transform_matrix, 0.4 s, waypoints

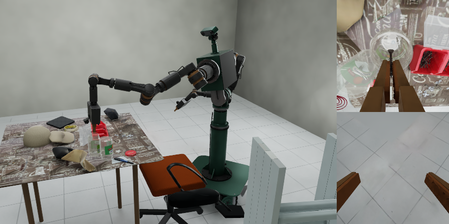R 573 -419 -183, 66 -1 -75, -5 -100 -3, 72. L 414 953 153, 3 5 -100, 78 -63 -1, 2. Base. Head 58 40. Camera -698 2181 846, 44 -83 -34, -88 -47 0
right matrix: 0.753 -0.045 0.657 0.573 -0.052 -0.999 -0.010 -0.419 0.656 -0.027 -0.754 -0.183; gripper: 0.072
left matrix: 0.625 0.780 0.035 0.414 0.778 -0.626 0.052 0.953 0.062 -0.005 -0.998 0.153; gripper: 0.002
base: 0.000 0.000 0.000
head: 1.014 0.697

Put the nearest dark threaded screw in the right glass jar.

right matrix: 0.753 -0.045 0.656 0.573 -0.051 -0.999 -0.010 -0.419 0.656 -0.026 -0.755 -0.183
left matrix: 0.630 0.776 0.038 0.416 0.773 -0.631 0.060 0.955 0.070 -0.009 -0.997 0.150; gripper: 0.000
head: 1.012 0.697
